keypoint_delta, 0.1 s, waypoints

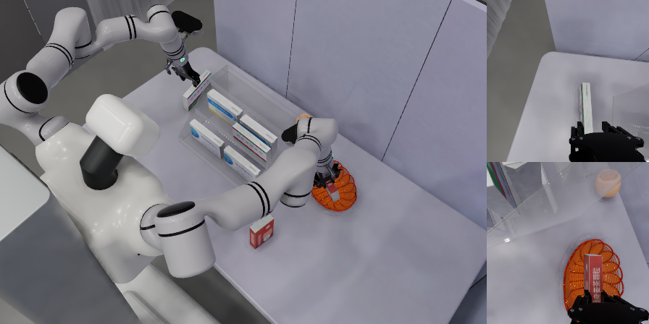R 233 1244 704, 24 96 13, 87 -27 42, 20. L -174 1195 1044, 11 96 24, 84 4 -54, 41. Camera 1315, 0 85 53, 100 1 0

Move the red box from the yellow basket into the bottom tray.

R501467499503498504494501500 L500500500504500497497499503
